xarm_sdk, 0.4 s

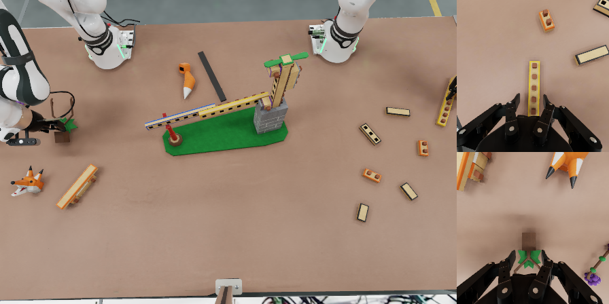R 400 -667 77, -20 1 -98, 3 -100 -1, 62. L 305 957 54, 21 -13 -97, -51 -86 1, 58. Camera 867 30 1046, -34 -1 -94, 2 100 -2
right.set_servo_cartesian([400.0, -667.3, 77.3, -179.3, 11.5, 1.8])
right.set_gripper_position(587)
left.set_servo_cartesian([304.6, 956.6, 53.9, 179.6, -14.4, -30.4])
left.set_gripper_position(550)

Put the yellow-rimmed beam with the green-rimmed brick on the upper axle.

right.set_servo_cartesian([400.2, -667.4, 77.3, -179.3, 11.5, 1.8])
left.set_servo_cartesian([302.3, 952.4, 53.2, 179.4, -14.7, -30.2])
left.set_gripper_position(547)
